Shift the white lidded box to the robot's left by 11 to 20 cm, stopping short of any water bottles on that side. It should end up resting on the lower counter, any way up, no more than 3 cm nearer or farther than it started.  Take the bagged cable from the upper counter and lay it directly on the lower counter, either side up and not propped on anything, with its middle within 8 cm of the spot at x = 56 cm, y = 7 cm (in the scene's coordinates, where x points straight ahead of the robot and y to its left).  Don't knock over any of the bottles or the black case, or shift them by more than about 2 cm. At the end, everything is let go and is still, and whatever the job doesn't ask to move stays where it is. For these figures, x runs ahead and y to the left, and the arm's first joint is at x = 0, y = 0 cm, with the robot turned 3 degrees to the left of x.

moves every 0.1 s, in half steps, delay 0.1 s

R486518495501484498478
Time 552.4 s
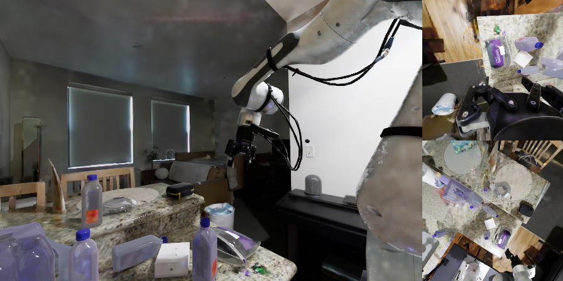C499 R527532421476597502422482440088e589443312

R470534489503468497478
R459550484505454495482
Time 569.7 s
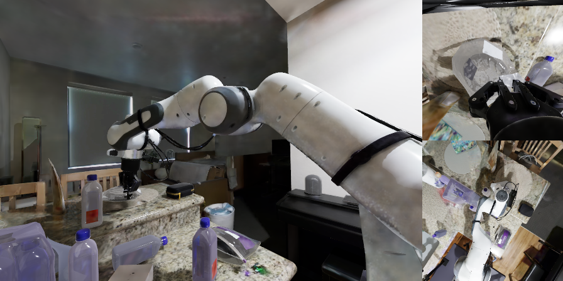C499 R410562433483598510581520445025e517486355

R497506503
R497506503
R497504503
R497504503
R497502503
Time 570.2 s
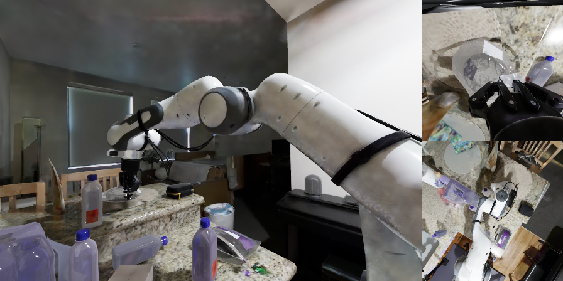C499 R410562433483598510581520445025e517486355

hold
hold
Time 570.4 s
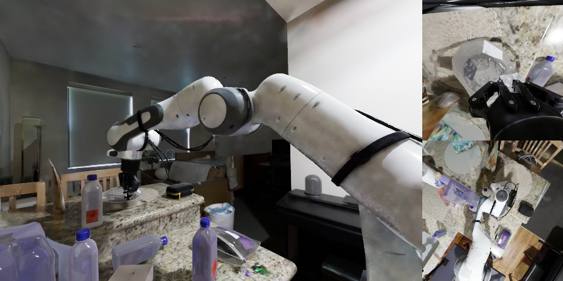C499 R410562433483598510581520445025e517486355

hold
hold
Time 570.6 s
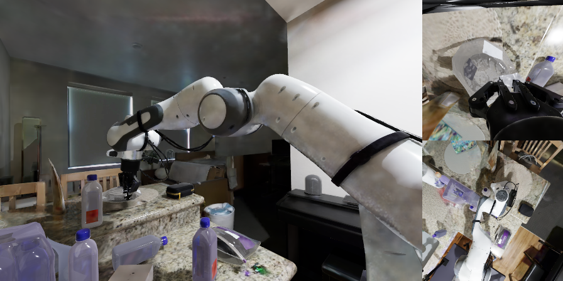C499 R410562433483598511581520445025e517486355

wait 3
R523498484500518500490
R545498467500534500490
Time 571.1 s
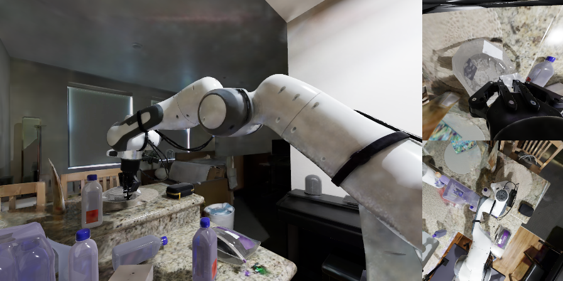C499 R410562433483598511581520445025e517486355

R567496449500548500490
R584490436500554500490
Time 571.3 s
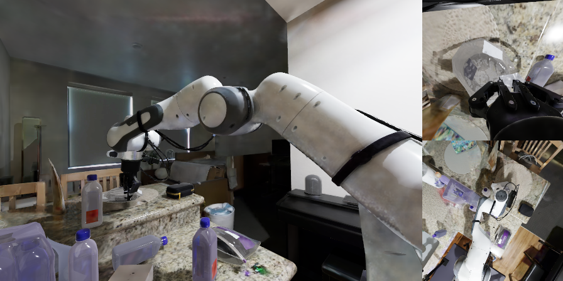C499 R412563432485598512576519437025e518483353

R596486425498558501490
R603484421498560501490
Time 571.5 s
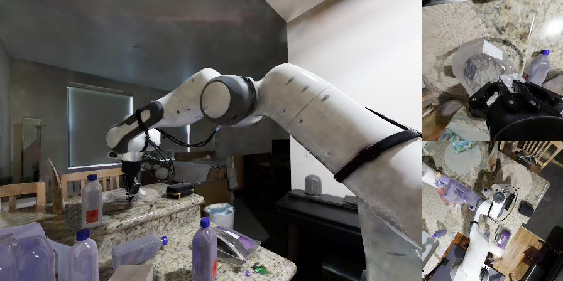C499 R416563428488598514567519428025e520478349

R603488421498560501490
R601492421499560502490
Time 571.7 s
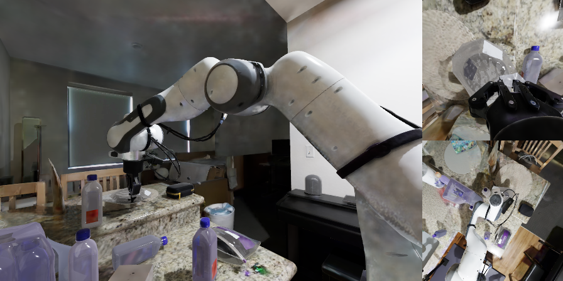C499 R422562424491598515556518419025e522472345

R594496425499560502490
R587498429499562504490
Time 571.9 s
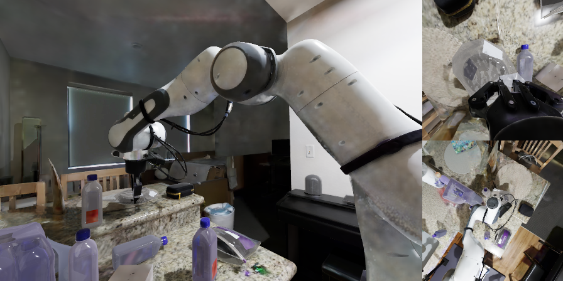C499 R427562419494599516545517412025e525467342

R579500433499562504490
R574500437499560504490
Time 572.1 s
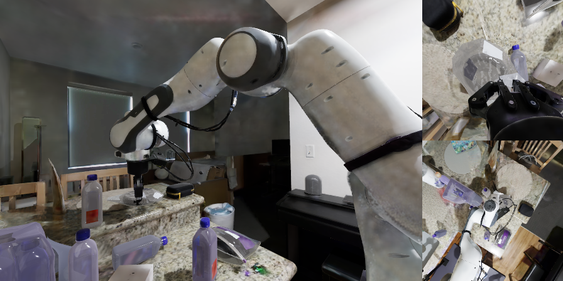C499 R432562415496599516531516406025e528464339

R570500438501560504490
R566500439502560506490
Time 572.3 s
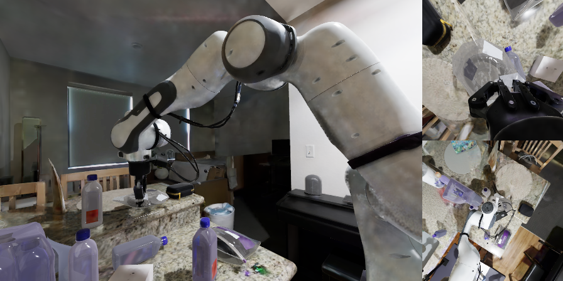C499 R436562412499599516518516403025e530461336

R566500437502560506490
R566500437500560506490
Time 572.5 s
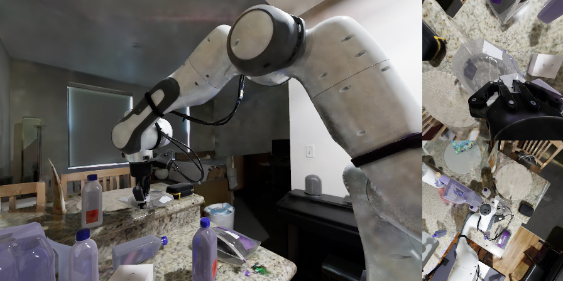C499 R439563408502599516504516401025e532459334

R564502437500558506490
R564504439500558506490
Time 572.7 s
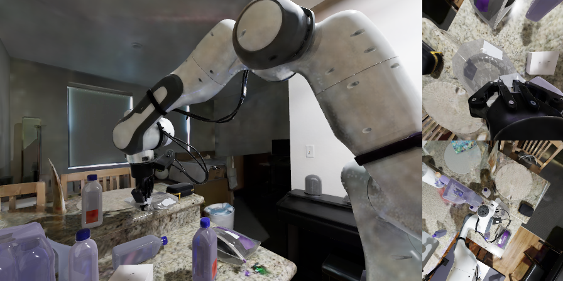C499 R443563404503599516490516402025e534457333

R562510444499560504490
R558514445499560504490
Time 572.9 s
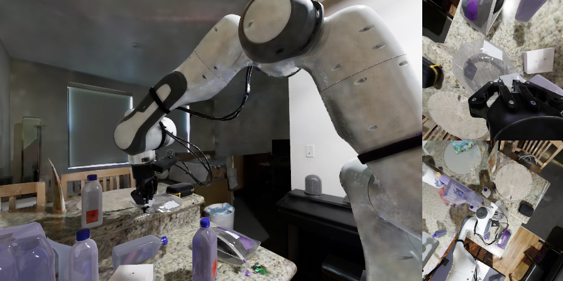C499 R446564401505599515476516404025e536455331

R553520451499560504490
R548526456499560504490
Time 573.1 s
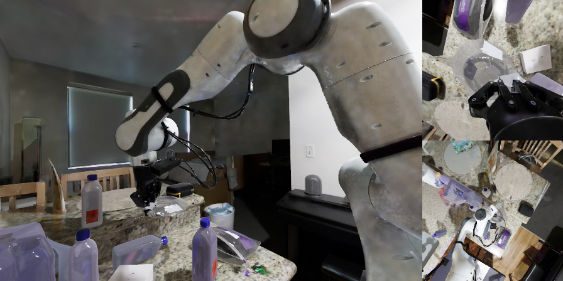C499 R449566398507599514463515408025e537454330

R544532461499560504490
R537538467499560504490
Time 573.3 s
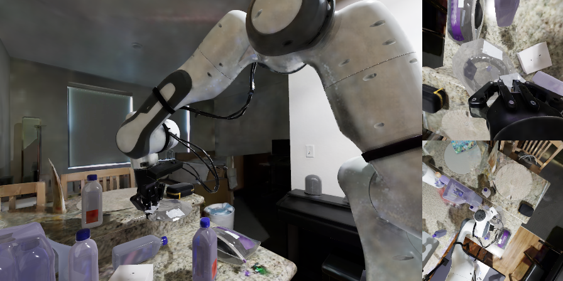C499 R451568396509599512450515414025e538454330

R530544471500560506490
R522550475500560506490
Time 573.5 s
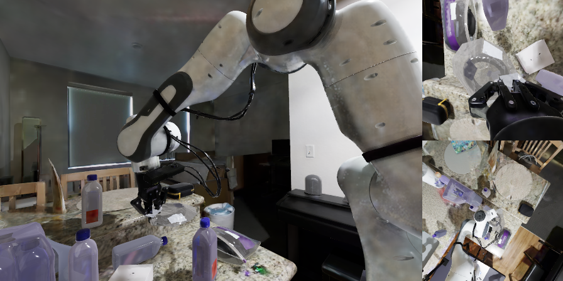C499 R454570395511599511439516422025e537454330

R515558477498560509490
R509564481498560507490
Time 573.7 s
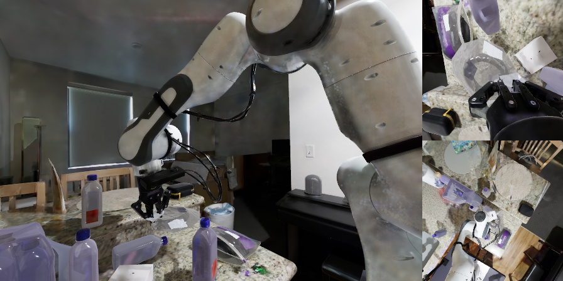C499 R455574394512599510429515431025e537455330

R508568483498562507490
R507570486500562506490
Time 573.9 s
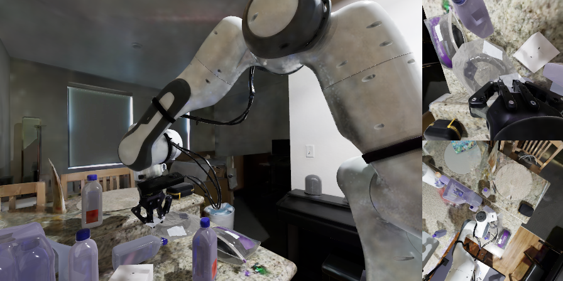C499 R455578393512599507420514441025e535456330

R505580488500550506490
R503584489500536506490
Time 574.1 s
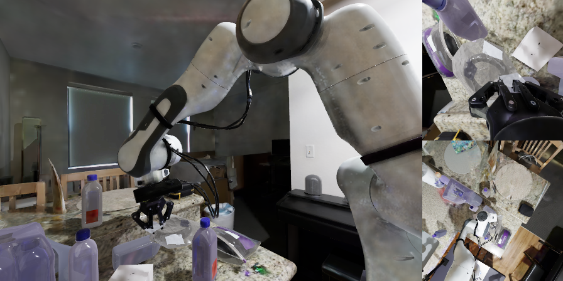C499 R456583392513599506413514452025e532458330

R504568491502522506490
R504562493501516504490
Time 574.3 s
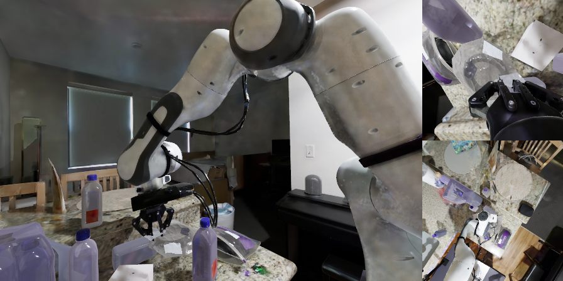C499 R456589392513599505411514457025e529460331

R502554491501512504490
R501548489499510504490
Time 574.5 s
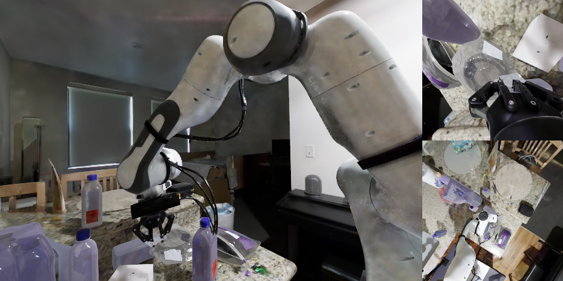C499 R456593393513599506410514458025e527461331

R499544490500508506490
R499532488500508506490
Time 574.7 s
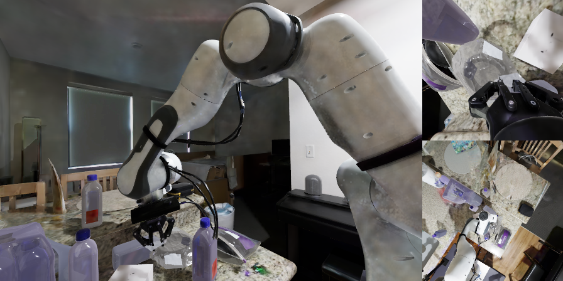C499 R456596393513599506410515459025e526463331

R499528490500506506490
R501524489497506505490
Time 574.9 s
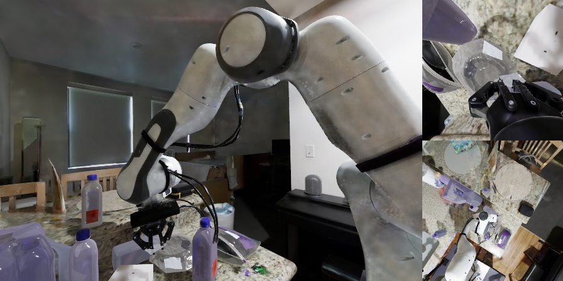C499 R456598393513599506410515459025e525464331

R501524489497506505490
R501524489497506505490
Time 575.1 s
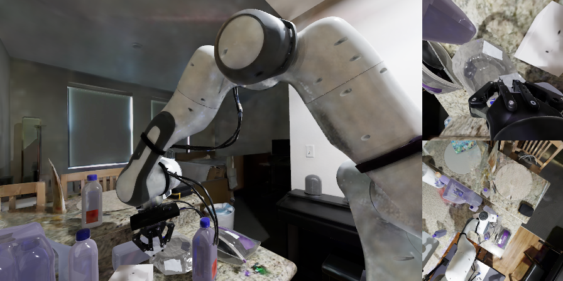C499 R456599392513599506410515459025e524464331

R502526491498506507490
R500524492498506507490
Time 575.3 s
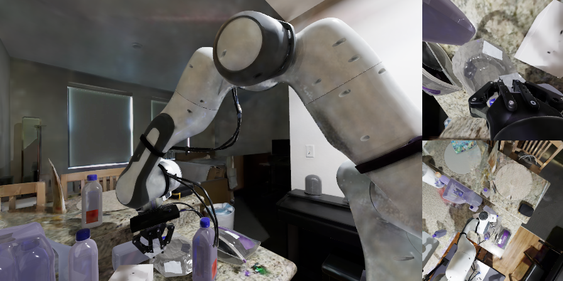C499 R456601392513599506410515459025e523465331

R502518491498506507490
R502512491497506505490
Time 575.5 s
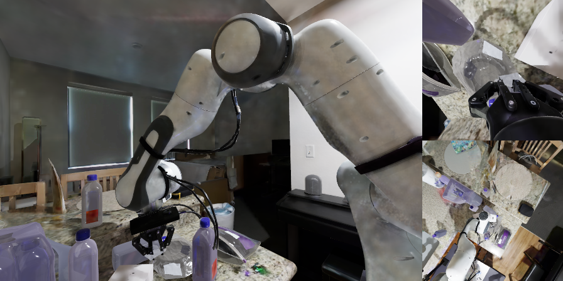C499 R456602392513599506410515459025e523465331

R502508491497506505490
R502504491497506505490
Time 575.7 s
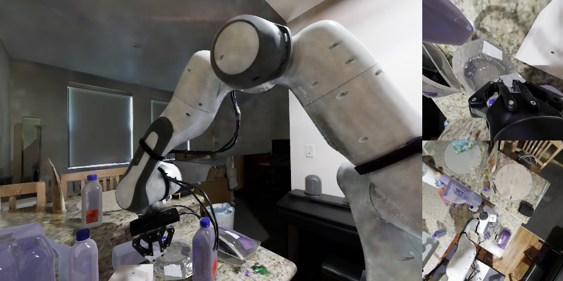C499 R456602392513599506410515459025e523466332

R502504491497506505490
R502504491497506505490
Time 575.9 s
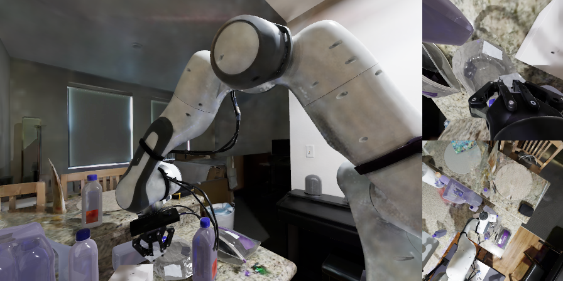C499 R456602392513599506410514459025e523466332

R502504493499504504490
R503502495
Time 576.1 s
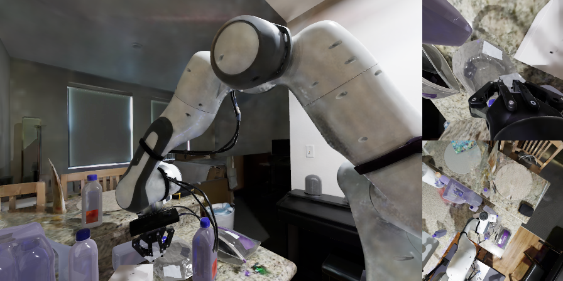C499 R456603392512599505409513460025e523466332

R505500495
R505498495
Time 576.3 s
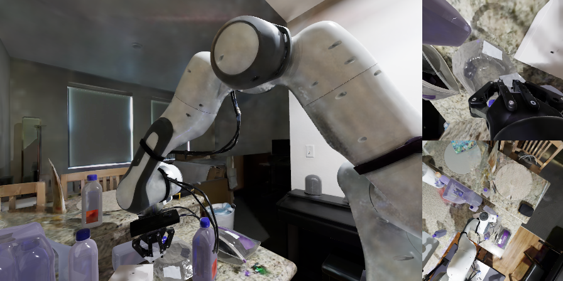C499 R456603392512599505409513460025e523466332

R505498495
R505498495
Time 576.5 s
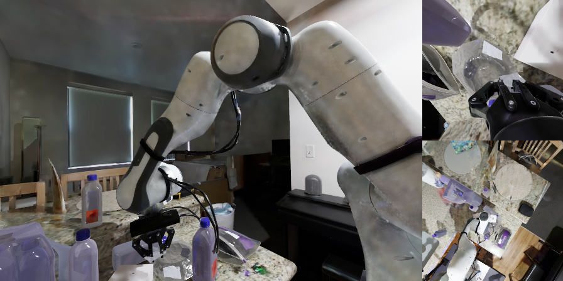C499 R456603392511599505409513461025e523465332

R503498495
R501498498
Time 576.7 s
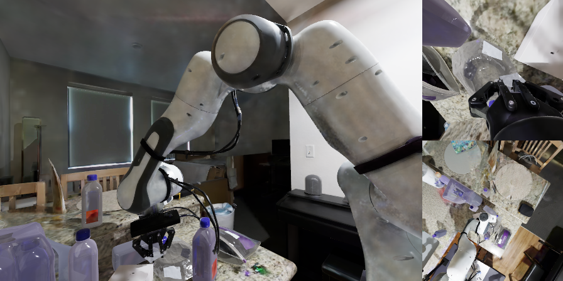C499 R456603391511599505409512461025e523465332

hold
hold
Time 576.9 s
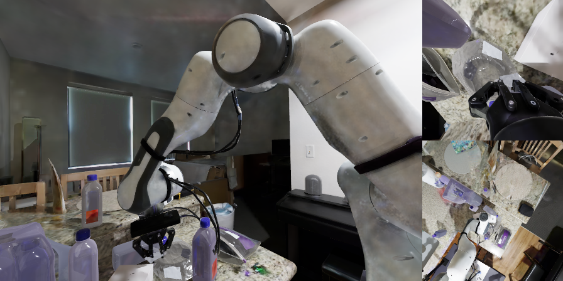C499 R456603391511599505409512461025e523465332

hold
hold
R500498500500500500522
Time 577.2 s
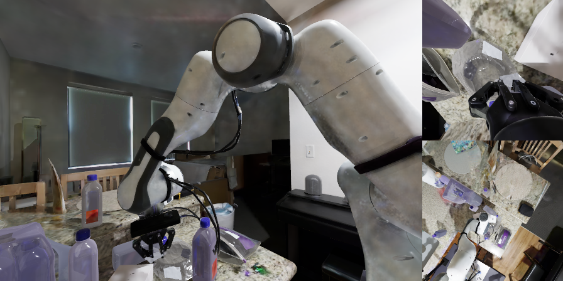C499 R456603391511599505409512461025e523465332

R500498500500500500522
R500498500500500500522
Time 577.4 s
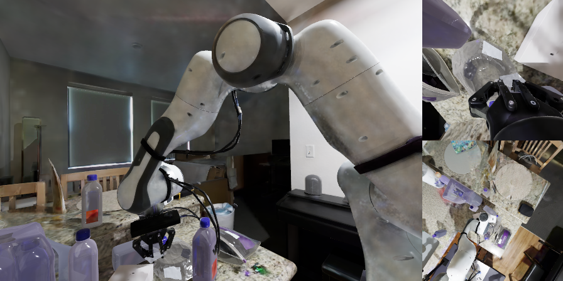C499 R456603391511599505409512461033e523465332

R500498500500500500514
R500500500500500500505
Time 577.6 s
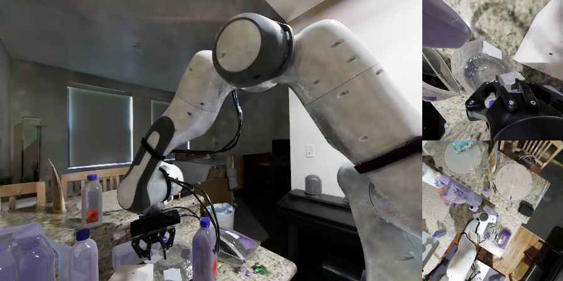C499 R456603391511599505409512461047e523465332

hold
hold
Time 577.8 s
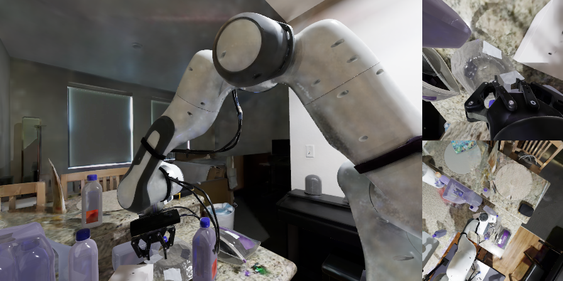C499 R456603391511599505409512461046e524465332

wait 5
R500482500
R500462500
R498422499
R499388496
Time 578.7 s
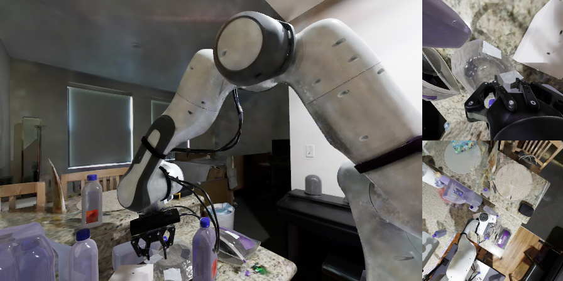C499 R455600391509599505408511461046e525463332

R502374493
R504370493
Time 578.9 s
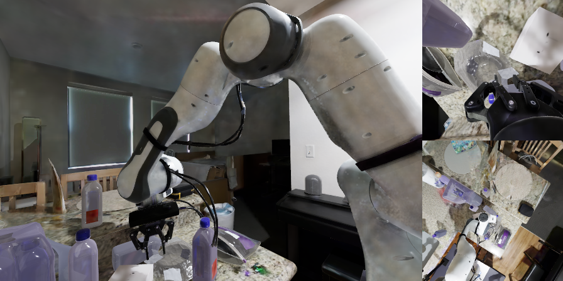C499 R454592391509600505408510461046e529460331

R507408494
R508448498500500494500
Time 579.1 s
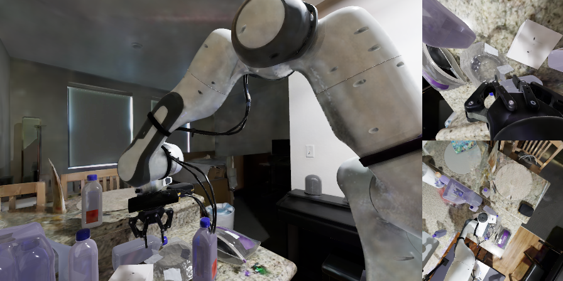C499 R454583390508600504408509461046e533457330

R511482501502500491500
R511500503502500491500
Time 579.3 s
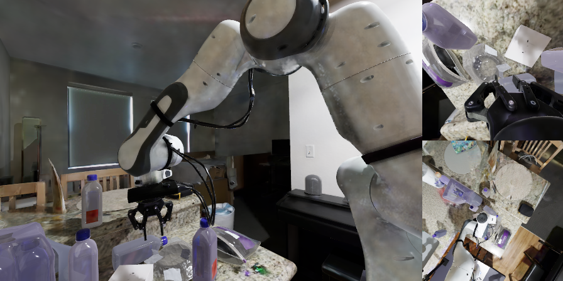C499 R454580389507600504408508462046e535456330

R510504506502498491500
R508502506504498491500
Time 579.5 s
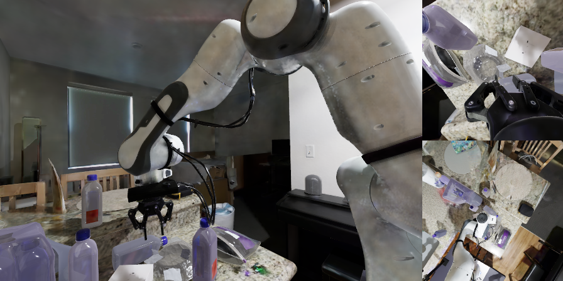C499 R454580389508600503408509462046e535455329

R506502507502498493500
R500502506
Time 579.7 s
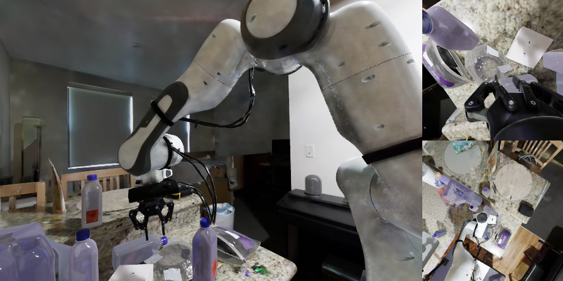C499 R455580389510599504409511461046e535456329

R495500505
R495500505
